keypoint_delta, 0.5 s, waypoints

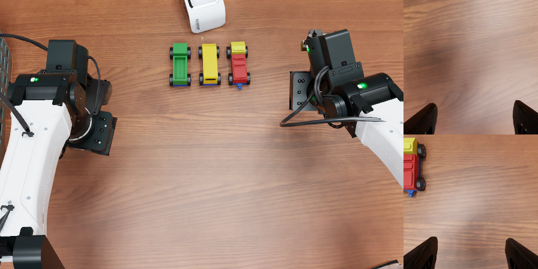R 217 758 362, 0 86 51, 100 -1 2, 54. L -187 773 259, 2 100 8, 99 0 -16, 55. Camera 916, 2 94 33, 100 -2 0

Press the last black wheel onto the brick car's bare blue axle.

R503500492491499498500501502 L500500500504500499496500501
